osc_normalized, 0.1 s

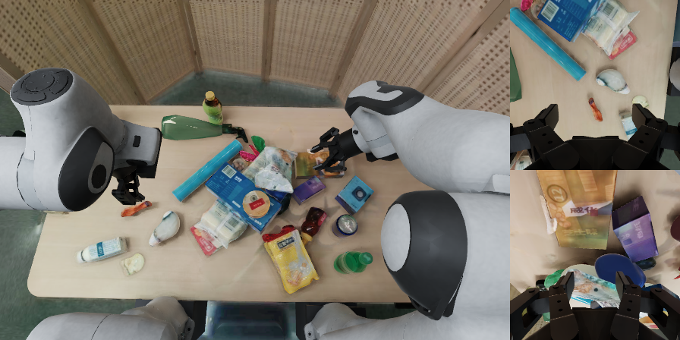R 486 -193 130, -5 62 -79, -99 -10 -2, 50. L 330 252 324, 0 0 -100, -100 0 0, 85. Camera 119 -13 920, 37 2 -93, 4 -100 0

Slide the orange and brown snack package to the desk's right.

[0.030, 0.025, -0.025, 0.013, 0.002, -0.016, -0.17, 0.000, 0.000, 0.000, 0.000, 0.000, 0.000, -1.00]
